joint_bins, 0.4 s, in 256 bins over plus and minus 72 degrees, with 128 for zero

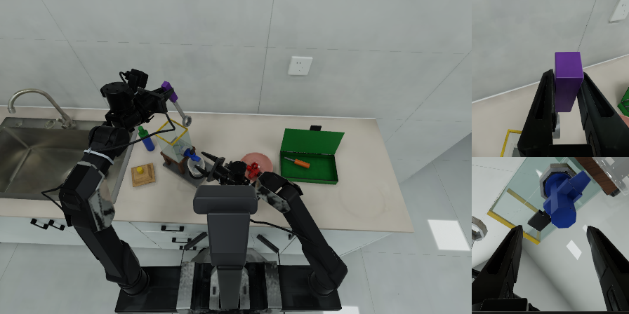R joints 46 138 -68 -76 10 131, 396 118 154, 56 83 2, -62 43 -66, 52. L joints -12 97 -106 11 -17 -3, 473 194 449, 86 -48 -18, -47 -87 14, 18. Camera -95 -14 981, 52 -1 -85, 0 -100 1

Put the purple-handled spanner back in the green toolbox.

120 109 133 151 140 132 100 115 125 161 93 144 119 0
